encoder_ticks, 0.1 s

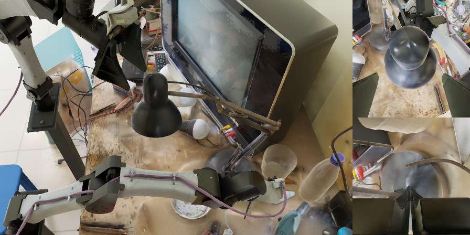R joints -5 154 137 -28 -33 23, 641 -179 69, 64 49 -59, 1 -78 -63, 0. L joints -37 94 115 -44 -1 -16, 362 -45 412, 75 -52 -39, -46 -85 25, 87. Camera 390 -579 944, 8 60 -80, 99 -13 0
1994,3798,3611,1728,1674,2314,0,1632,3112,3352,1544,2031,1864,87

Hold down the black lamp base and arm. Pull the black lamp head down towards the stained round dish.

1993,3800,3611,1728,1675,2313,0,1632,3112,3352,1544,2031,1864,87
